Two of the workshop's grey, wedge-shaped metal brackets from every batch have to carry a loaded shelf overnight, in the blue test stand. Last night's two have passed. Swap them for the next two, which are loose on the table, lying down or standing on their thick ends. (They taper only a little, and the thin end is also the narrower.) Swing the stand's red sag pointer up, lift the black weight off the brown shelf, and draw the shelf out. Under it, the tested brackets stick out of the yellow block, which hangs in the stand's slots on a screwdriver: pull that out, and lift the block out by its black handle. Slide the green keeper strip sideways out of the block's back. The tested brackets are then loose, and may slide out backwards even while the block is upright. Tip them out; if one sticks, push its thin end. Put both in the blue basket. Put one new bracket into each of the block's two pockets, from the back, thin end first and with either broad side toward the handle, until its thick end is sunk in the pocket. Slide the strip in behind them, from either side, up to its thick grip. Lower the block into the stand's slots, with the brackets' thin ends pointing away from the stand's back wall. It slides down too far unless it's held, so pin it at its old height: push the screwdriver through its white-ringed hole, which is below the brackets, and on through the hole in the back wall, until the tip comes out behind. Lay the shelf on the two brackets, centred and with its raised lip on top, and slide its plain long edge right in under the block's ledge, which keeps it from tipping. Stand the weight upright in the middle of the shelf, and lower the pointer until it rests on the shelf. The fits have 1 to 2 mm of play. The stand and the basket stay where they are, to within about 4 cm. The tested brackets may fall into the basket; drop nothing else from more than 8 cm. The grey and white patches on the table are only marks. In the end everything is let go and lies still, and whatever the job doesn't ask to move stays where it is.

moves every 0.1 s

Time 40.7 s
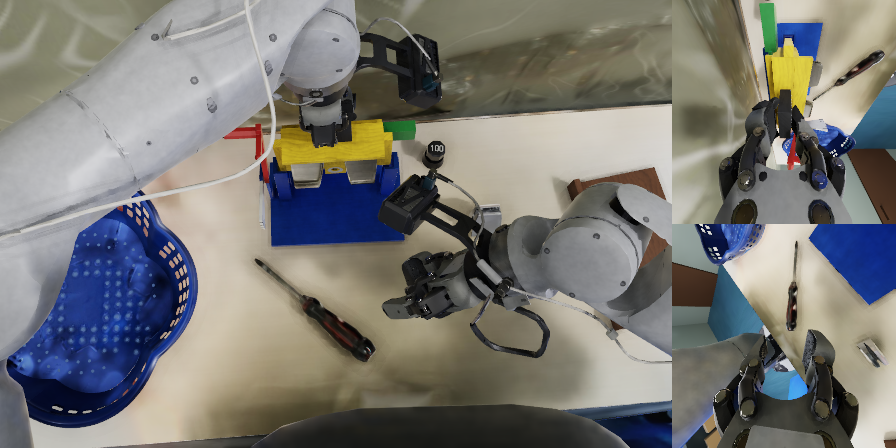C574 R522691282431572491552558562050e625651239 L501678327508600503503502400015e442603269

R544469523479510523500 L511458480507513494490
R543469522479510522500 L515477461511523492490
R542469521478509522500 L518492451514529491490
R533477518483508517500 L518501442514531491490
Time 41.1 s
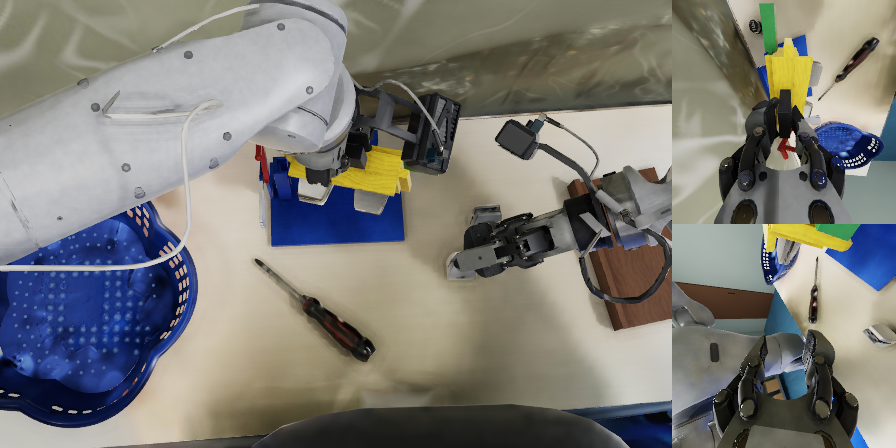C574 R538678290410541483533588535050e630650231 L505671313520597516473521406015e427596263

R525485515487506512500 L518500443514531491490e454513488
R513492506493503507500 L514499452511526493490e465516491
R505499503 L513503459507520494490
L508504475502511496490
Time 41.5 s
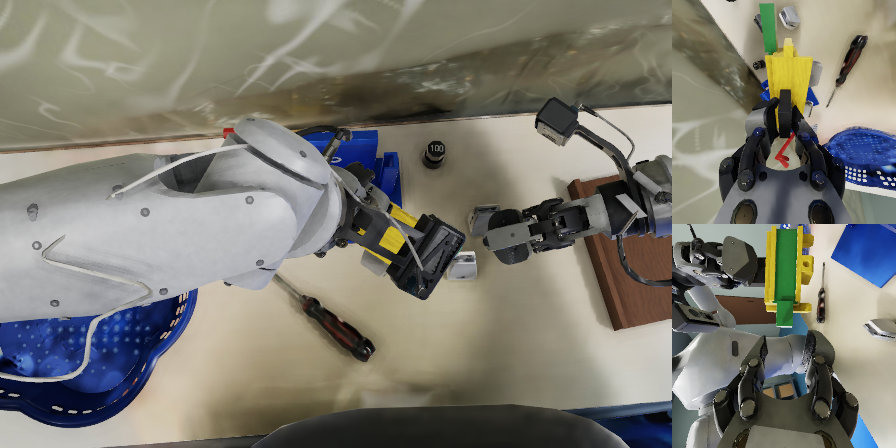C574 R542675293407532484527593526050e630651230 L509671298534591524449539424015e414600260

L505502487499504498490
L503501495
L504501494
L504501494
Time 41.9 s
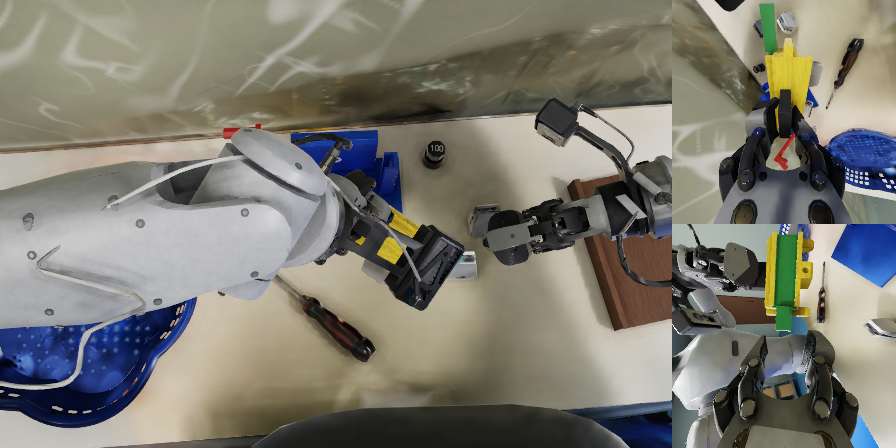C574 R542675292407532483527593525050e630651230 L509671298535591524448540424015e413601260

L504501494
L503501495
L502501496
L501501498
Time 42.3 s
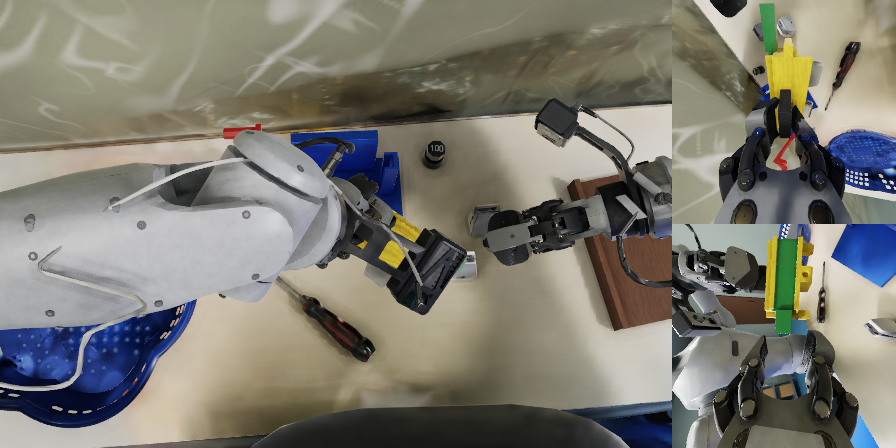C574 R542675292407532483527593525050e630651230 L510671296536591522447539425015e413601260

hold
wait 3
R492502498500500498500
R484504496500501497500
R480505493500500496500
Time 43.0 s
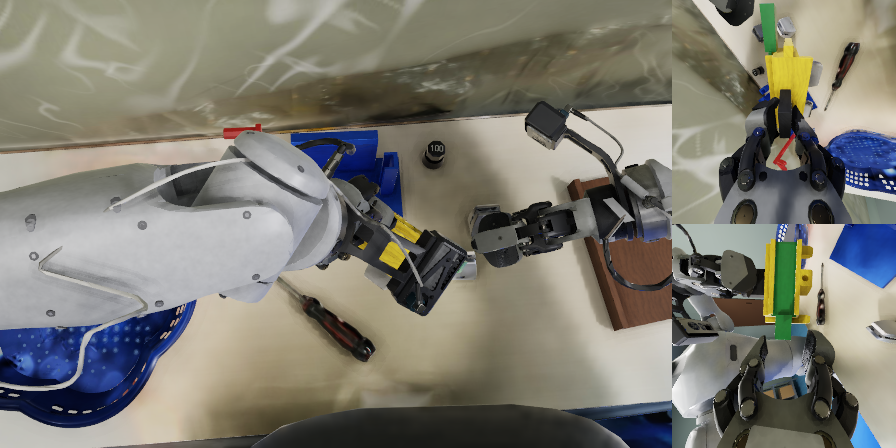C574 R539676292407534485530592525050e630651230 L510671296536591522447539425015e413601260

R480505492500500496500
R485503495
R491502496
R496501499500500500460
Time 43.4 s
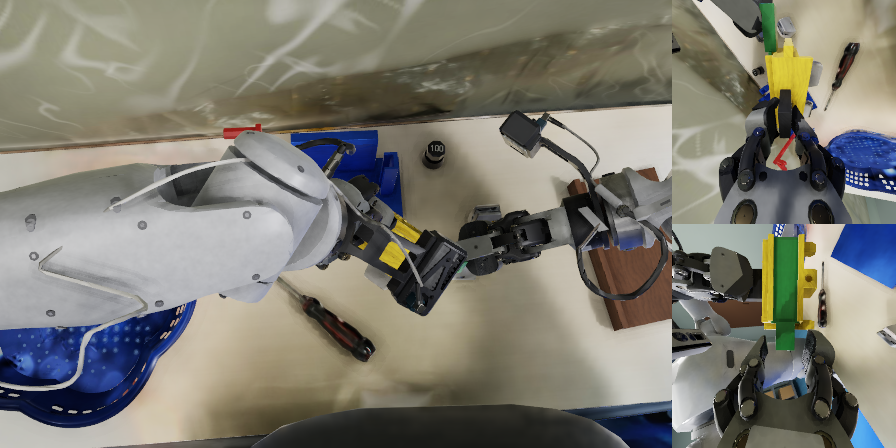C574 R534677290408536485532591525044e630651231 L510671296536591522447539425015e413601260

R499501499500500500460
R499501499500500500462
R500501499500499500474 Le501495498
R506500495500499500474 Le501495498
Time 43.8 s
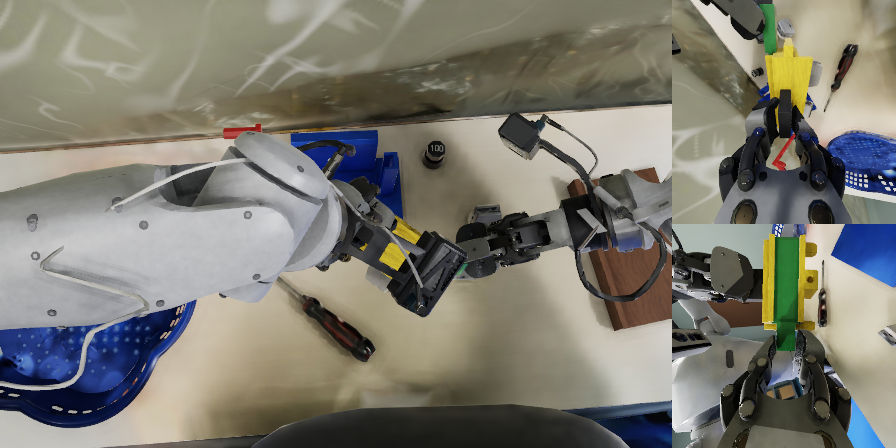C574 R534677290408536485532591525026e630651230 L510672296536591521447539424015e414601260

R511498492500500500474 L499498501
R523496482 L499498502
R533495475 L499498502
R539496471 L499499502
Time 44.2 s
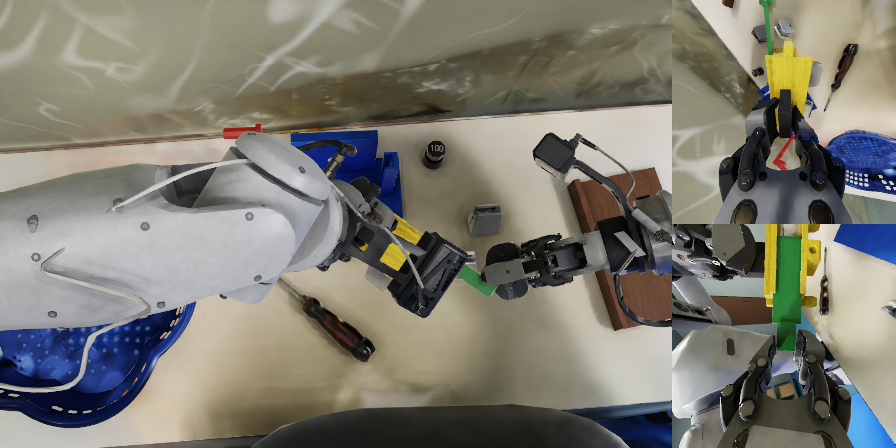C574 R543675282408536485531592525026e635646221 L510671296536591522447539425015e414600259

R540496470
R541496470
R541496471
R531512471503493495490 L491491495502504498490
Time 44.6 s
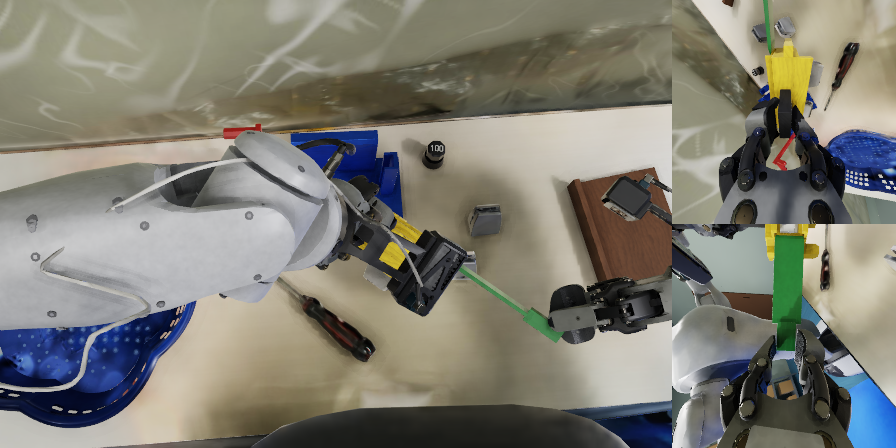C574 R558674270409537483532591527026e639638208 L509671296536591522446539425015e412600258

R521527469507485491490 L482483491505508497490
R507539472511478488490 L468469484509513495490e452504464
R499546476514474486490 L459460478512517493490e441513449
R493545486519474490490 L449461478512517494490
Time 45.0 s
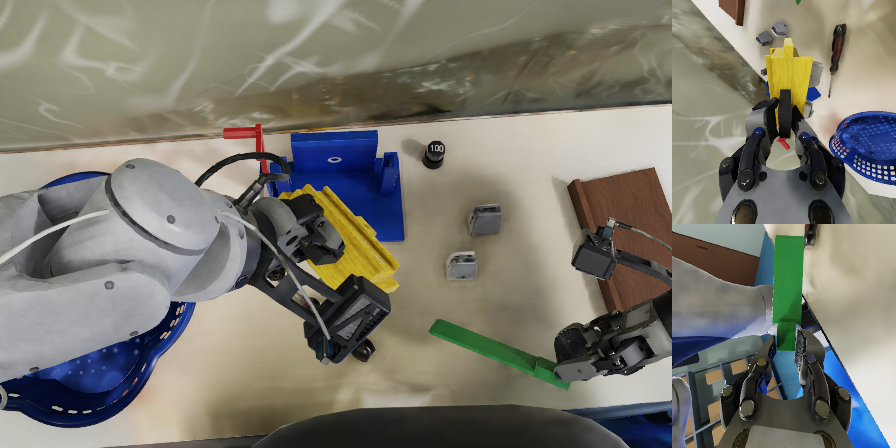C574 R562688260423555467536579549026e639640209 L498661290545586524437550441015e396602246

R493541494523476493490 L444466479511517497490
R494536503527480496490 L438482484507512501490
R493532509529483500490 L427493485505510507490e478484423
R495529513530485502490 L420505489502506511490e486488432
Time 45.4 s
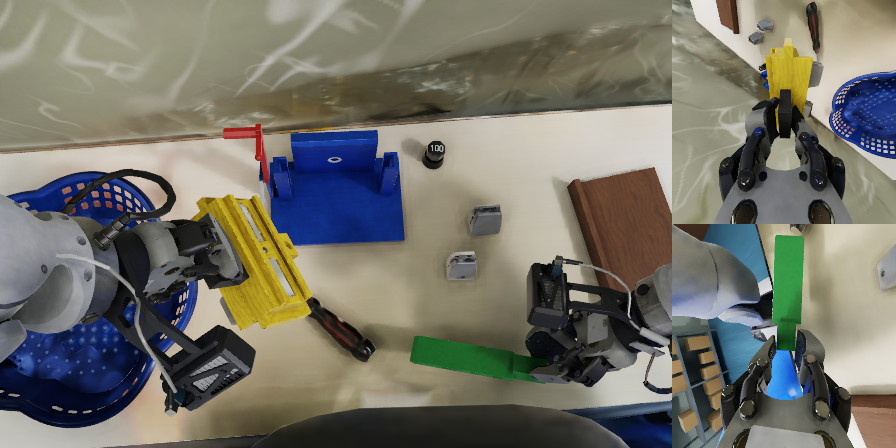C574 R560705263438574475518544588026e638643212 L474653283548584523425554461015e382602219

R496528514530486503490 L418514491499503514490e490499446
R497528515530486503490 L415520492498502516490e490511457
R498529514529486503490 L421520495498500515490
R498531507519491502490 L431519496498500513490
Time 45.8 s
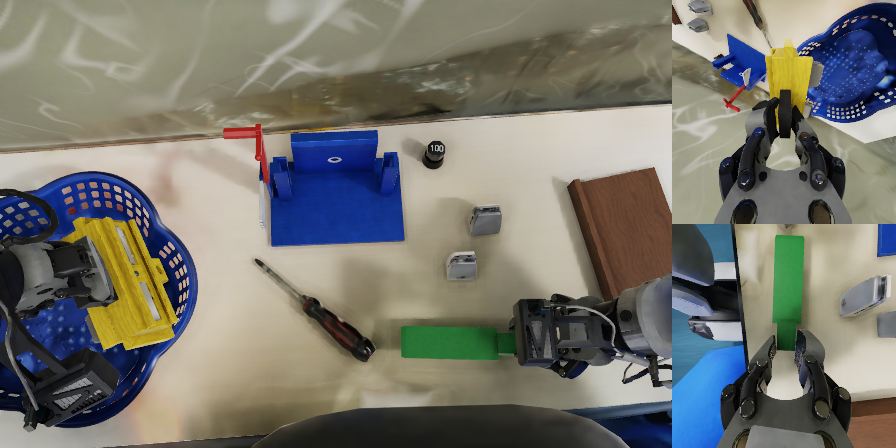C574 R559716270438578496499504600026e638644210 L442661281529593520414535463015e380602203

R499533501509495501490 L434519496498500513490e513470471
R500523498 L432520495498500514490e521455473
R500512499 L428521494498499516490
R500505500 L430521494497499515490
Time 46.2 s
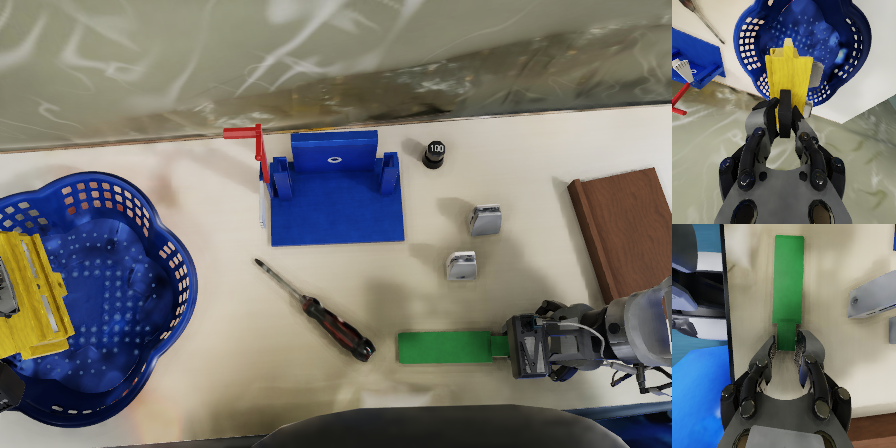C574 R558724270437578498496499600026e638646210 L418668280513597518408519465015e385592195

R500503500 L433520494497500514490e516475497
L447517495498499511490e514478501
L460516493497499509490
L480510494497500504490
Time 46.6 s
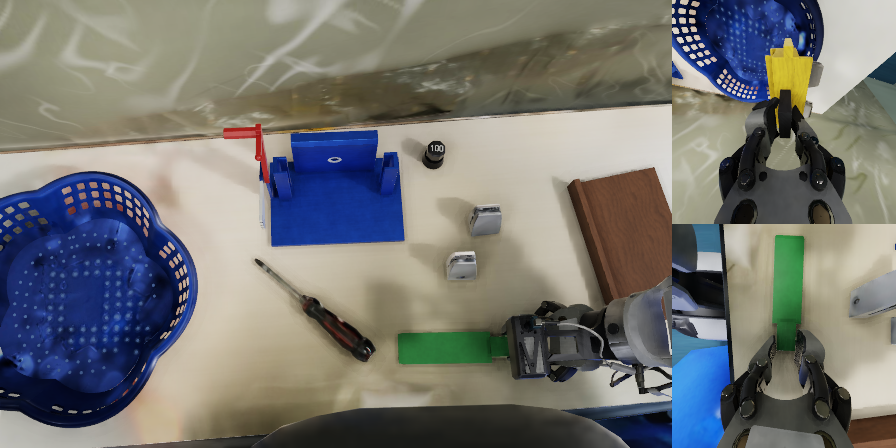C574 R558724270437578498497500600026e638646210 L397674279497598517406504466015e389585194

L493505496
L499503498
L499503498
L500503498
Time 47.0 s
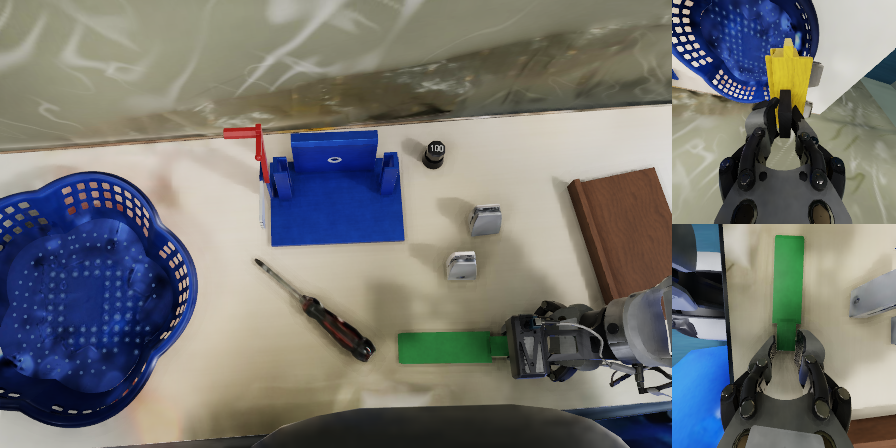C574 R558724270437578498497500600026e638646210 L395674278496599516406502465015e389585194

L500503498
L500502498
hold
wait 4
R500500500500500500519 L505504503498503507490
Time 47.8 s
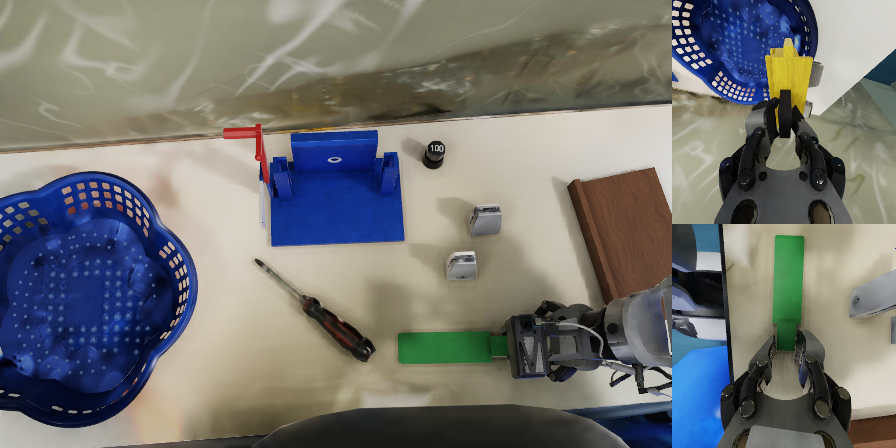C574 R558724270437578498497500600026e638647210 L395675278496599515406502465015e389585195

R500500500500500500519 L511507506495507513490
R504488500500500500516 L520510509493512518490
R508476500 L522512510491513522490
R513466513501501504500 L524514510490515523490e535476567
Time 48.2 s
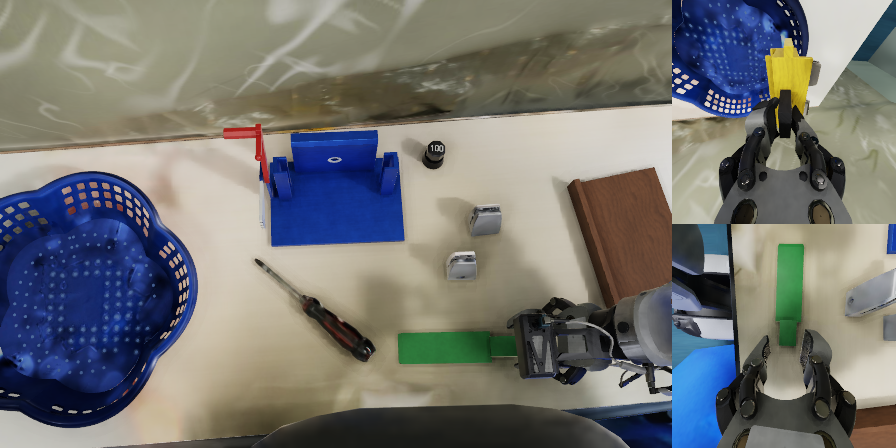C574 R560719270436577497496501600043e638644209 L401679282469595508406471479015e395580214

R515463524501502508500 L523514510490515523490e548477570
R514472540501504513500 L522514509490514525490
R511481550502504517500 L523515510490514524490
R508488559501503521500 L523515511490514523490
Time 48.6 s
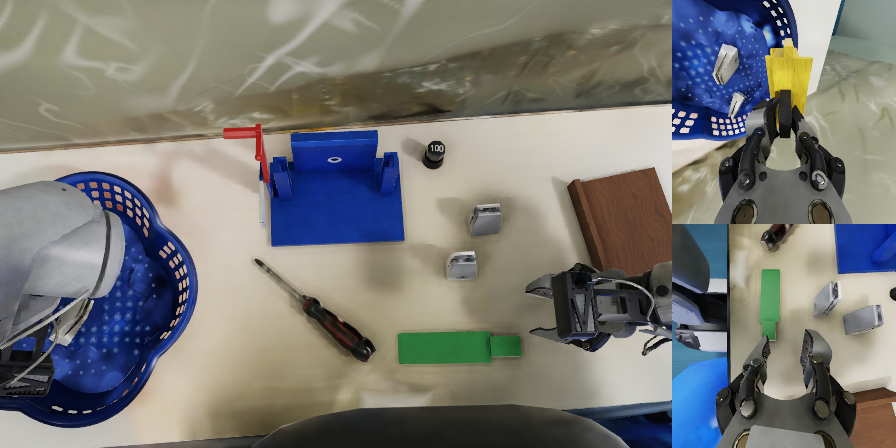C574 R562711281423563500500500600043e637641214 L410683286440579505420439502015e418575240

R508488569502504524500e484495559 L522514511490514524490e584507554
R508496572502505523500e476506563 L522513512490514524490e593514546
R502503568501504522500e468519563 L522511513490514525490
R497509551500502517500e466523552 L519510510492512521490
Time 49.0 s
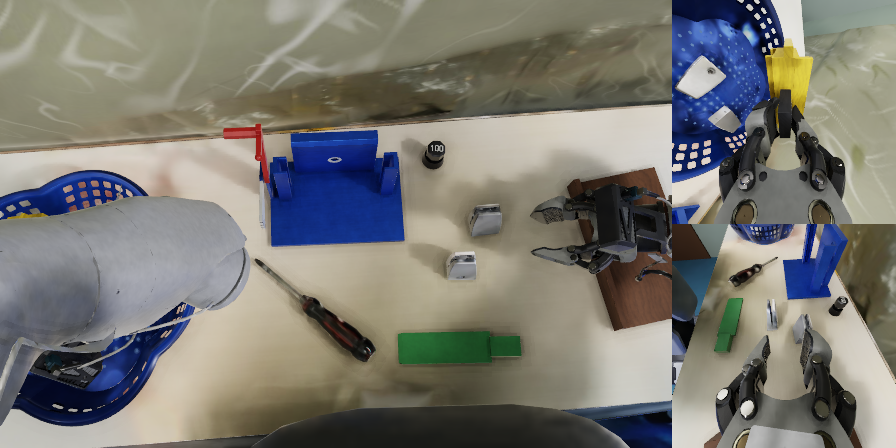C574 R564708306407535506506499600043e630644234 L418688290418556509447419524015e450581257

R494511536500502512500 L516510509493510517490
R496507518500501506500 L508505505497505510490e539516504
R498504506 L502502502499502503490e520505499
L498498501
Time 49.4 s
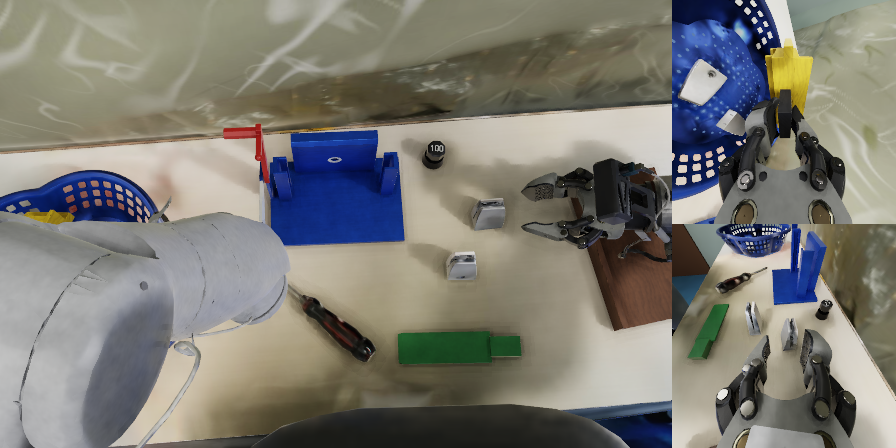C574 R563711312404528507507499600043e623649243 L422691291413547513459415532015e464587259

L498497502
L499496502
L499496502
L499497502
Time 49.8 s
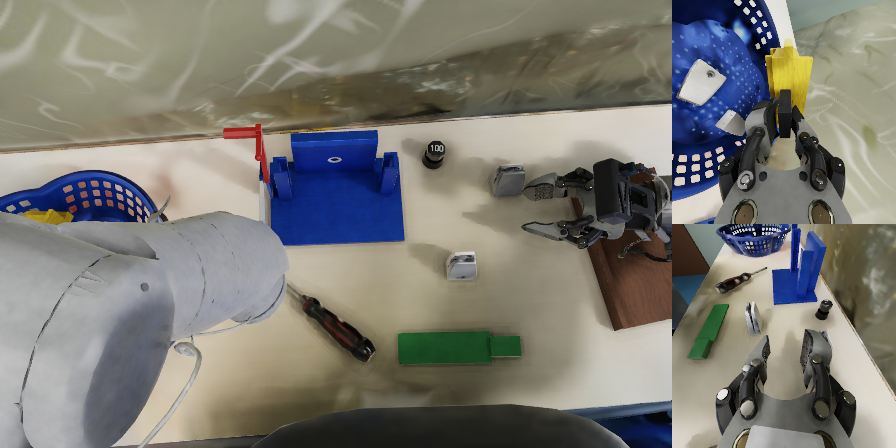C574 R563711312404528507507499600043e623649243 L422691292413547513459415532015e464587259

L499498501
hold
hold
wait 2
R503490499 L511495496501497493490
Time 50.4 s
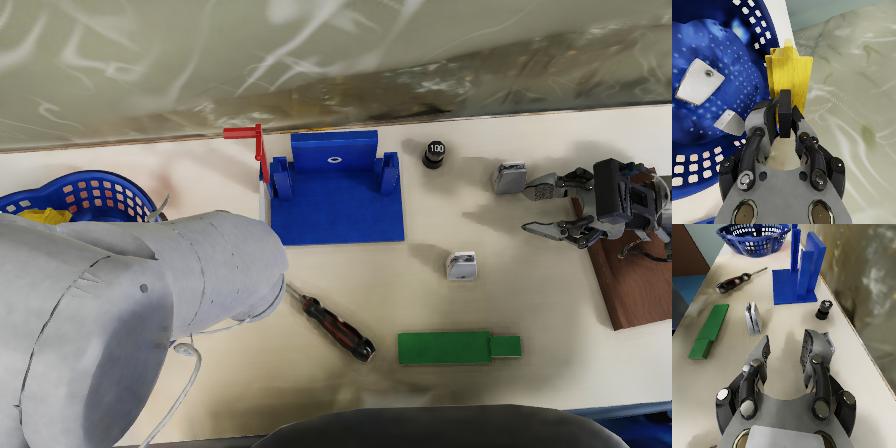C574 R563711312404528507507499600043e623649243 L421690292413547513459415532015e464587259

R507479499 L522490492502494485490
R509476518500504498500 L535485489503491476490
R509482534500508495500 L541483486504490472490e470461466
R503496537500508494500 L544480487504490471490e471464462
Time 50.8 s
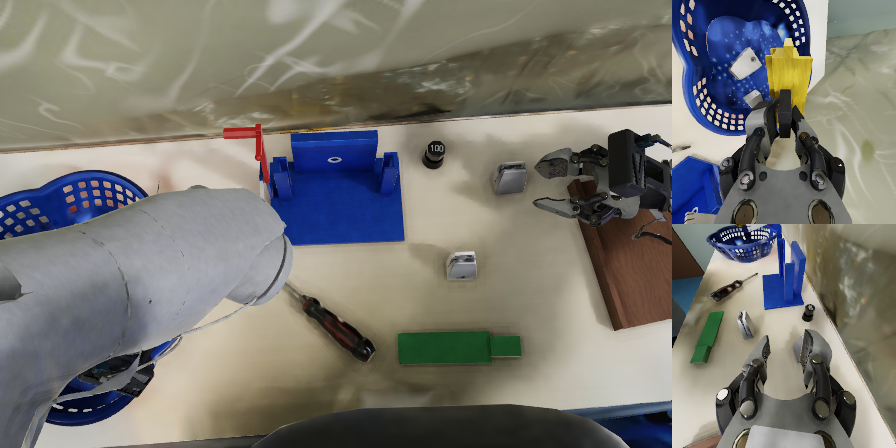C574 R566703320406531514515500599043e623643245 L436685285433574503428434521015e451573249

R498506536500507495500 L543478489505490472490
R492519522500504496500 L543479488505490471490
R489527509 L544480487504490470490
R489529502 L544480487504490471490e462489467
